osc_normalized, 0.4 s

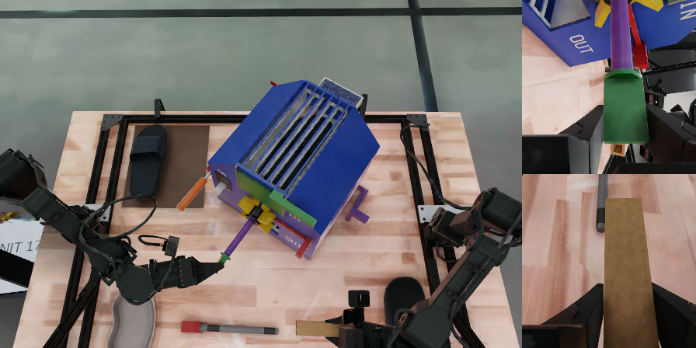R -239 -149 93, 19 69 -69, 97 -3 23, 28. L -116 101 160, 22 -95 -24, -20 -28 94, 26. Camera -299 -2 1020, 43 1 -90, 1 -100 -1

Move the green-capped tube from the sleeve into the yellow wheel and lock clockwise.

[0.007, 0.045, -0.015, 0.003, 0.138, -0.007, 0.70, 0.119, -0.083, 0.000, -0.138, 0.101, 0.003, 0.71]
